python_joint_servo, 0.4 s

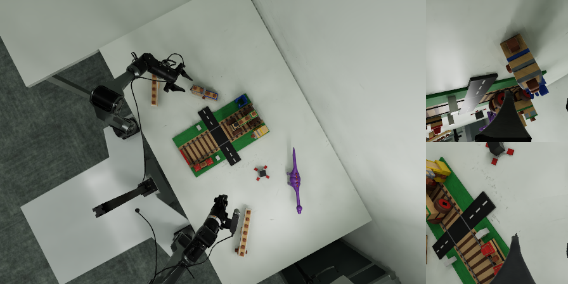R joints 21 61 -49 0 53 61, 241 -208 195, 46 18 -87, -53 -73 -43, 47. L joints 34 96 -50 -60 57 -32, 340 333 98, 50 -53 -68, 86 37 35, 55. Camera 294 -5 1331, 2 4 -100, 88 -47 0
right.servo_j([0.370, 1.067, -0.849, -0.005, 0.919, 1.065])
right.gripper.move(0.047)
left.servo_j([0.596, 1.678, -0.877, -1.053, 1.002, -0.564])
left.gripper.move(0.055)

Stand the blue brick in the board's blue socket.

right.gripper.move(0.048)
left.servo_j([0.609, 1.703, -0.845, -1.130, 0.999, -0.814])
left.gripper.move(0.056)
